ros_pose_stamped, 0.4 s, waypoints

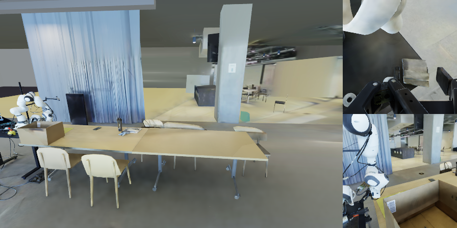R 182 296 77, -64 39 -66, 51 86 0, 56. Camera 2949 -2300 1130, -14 95 -27, 99 14 0
pose: {position: {x: 0.1820, y: 0.2956, z: 0.0773}, orientation: {x: -0.242, y: -0.879, z: -0.111, w: 0.397}}
gripper: {position: 0.0559}

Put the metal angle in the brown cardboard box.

pose: {position: {x: 0.1762, y: 0.2947, z: 0.0685}, orientation: {x: -0.241, y: -0.881, z: -0.108, w: 0.394}}
gripper: {position: 0.0562}
